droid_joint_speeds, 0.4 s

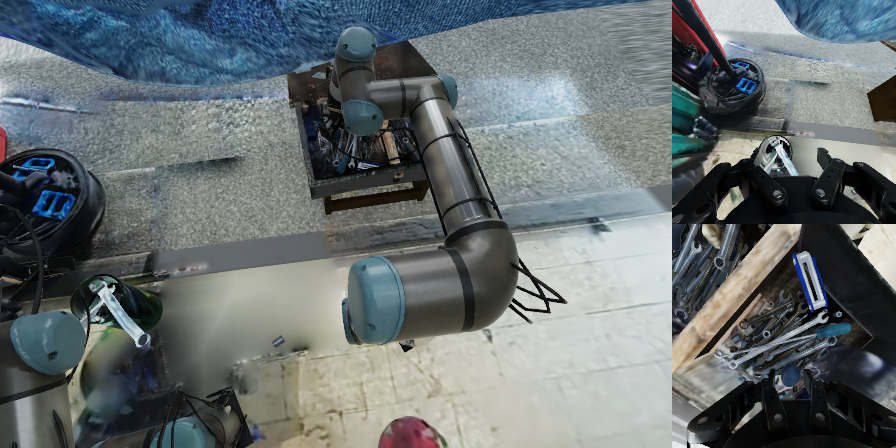R joints 69 -94 102 -105 -83 -47, 515 -331 279, 15 8 -98, -44 90 0, 49. L joints 76 -118 105 -99 -90 -180, 396 352 414, 36 -9 -93, -24 -97 0, 88. Camera -24 -44 1083, 34 -18 -92, -47 -88 0

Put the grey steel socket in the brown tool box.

[0.02, -0.03, -0.20, 0.24, -0.01, -0.13, 0.45, 0.00, 0.00, 0.00, 0.00, 0.00, 0.00, 0.00]
